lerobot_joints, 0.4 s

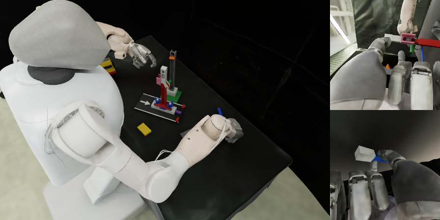R joints 29 -33 69 75 -127 26 -27, 558 -313 34, 17 17 -97, -80 60 -3, 11, tips -41 -87 195, -39 -105 194, -22 -78 97, -3 -80 91, 16 -85 80. L joints 72 -65 3 97 -12 27 -3, 406 106 251, -34 -94 6, 65 -28 -70, 33, tips -45 76 196, -43 118 196, -25 78 97, -3 80 93, 15 86 83. Camera -18 -594 950, 36 49 -79, 80 -61 -1
{"right_j1.pos": 29.4, "right_j2.pos": -33.0, "right_j3.pos": 69.2, "right_j4.pos": 75.4, "right_j5.pos": -127.2, "right_j6.pos": 25.6, "right_j7.pos": -27.1, "right_grip.pos": 12, "right_thumb_x.pos": -40.8, "right_thumb_y.pos": -86.8, "right_thumb_z.pos": 195.0, "right_index_x.pos": -39.5, "right_index_y.pos": -104.9, "right_index_z.pos": 194.0, "right_middle_x.pos": -21.8, "right_middle_y.pos": -78.3, "right_middle_z.pos": 97.3, "right_ring_x.pos": -2.6, "right_ring_y.pos": -79.6, "right_ring_z.pos": 90.7, "right_little_x.pos": 15.7, "right_little_y.pos": -85.5, "right_little_z.pos": 80.2, "left_j1.pos": 71.6, "left_j2.pos": -65.0, "left_j3.pos": 2.7, "left_j4.pos": 97.2, "left_j5.pos": -11.9, "left_j6.pos": 26.9, "left_j7.pos": -3.0, "left_grip.pos": 33, "left_thumb_x.pos": -44.8, "left_thumb_y.pos": 76.1, "left_thumb_z.pos": 196.1, "left_index_x.pos": -43.2, "left_index_y.pos": 117.7, "left_index_z.pos": 196.5, "left_middle_x.pos": -24.6, "left_middle_y.pos": 78.4, "left_middle_z.pos": 97.5, "left_ring_x.pos": -2.9, "left_ring_y.pos": 80.1, "left_ring_z.pos": 93.4, "left_little_x.pos": 15.0, "left_little_y.pos": 85.5, "left_little_z.pos": 82.9}

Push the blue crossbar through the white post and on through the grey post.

{"right_j1.pos": 29.4, "right_j2.pos": -33.0, "right_j3.pos": 69.2, "right_j4.pos": 75.4, "right_j5.pos": -127.2, "right_j6.pos": 25.6, "right_j7.pos": -27.1, "right_grip.pos": 0, "right_thumb_x.pos": -40.8, "right_thumb_y.pos": -86.7, "right_thumb_z.pos": 195.0, "right_index_x.pos": -39.5, "right_index_y.pos": -104.9, "right_index_z.pos": 194.0, "right_middle_x.pos": -21.8, "right_middle_y.pos": -78.3, "right_middle_z.pos": 97.3, "right_ring_x.pos": -2.6, "right_ring_y.pos": -79.6, "right_ring_z.pos": 90.7, "right_little_x.pos": 15.7, "right_little_y.pos": -85.5, "right_little_z.pos": 80.2, "left_j1.pos": 57.9, "left_j2.pos": -50.3, "left_j3.pos": 13.1, "left_j4.pos": 88.5, "left_j5.pos": -12.7, "left_j6.pos": 27.5, "left_j7.pos": 5.3, "left_grip.pos": 36, "left_thumb_x.pos": -44.8, "left_thumb_y.pos": 76.2, "left_thumb_z.pos": 196.1, "left_index_x.pos": -43.1, "left_index_y.pos": 117.4, "left_index_z.pos": 196.4, "left_middle_x.pos": -24.7, "left_middle_y.pos": 78.4, "left_middle_z.pos": 97.4, "left_ring_x.pos": -2.9, "left_ring_y.pos": 80.1, "left_ring_z.pos": 93.4, "left_little_x.pos": 15.0, "left_little_y.pos": 85.5, "left_little_z.pos": 82.9}
